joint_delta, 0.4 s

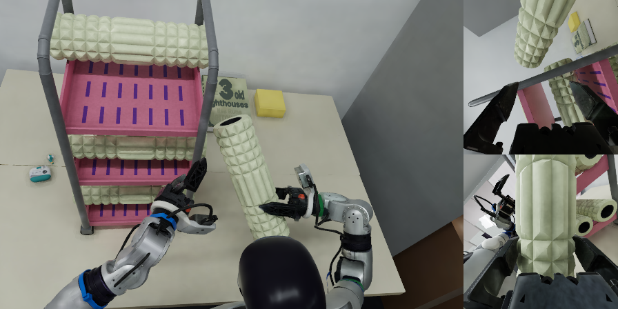R joints -44 -48 -11 -4 88 76 36, 276 -65 268, 16 99 -4, 78 -15 -60, 75. L joints -37 77 5 -51 22 19 -44, 294 99 362, 88 -48 -1, 19 35 -92, 81. Camera -116 196 989, 57 -23 -79, -13 -97 19

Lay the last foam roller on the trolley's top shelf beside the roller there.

R495461498486527467542459 L424499375506575355582501
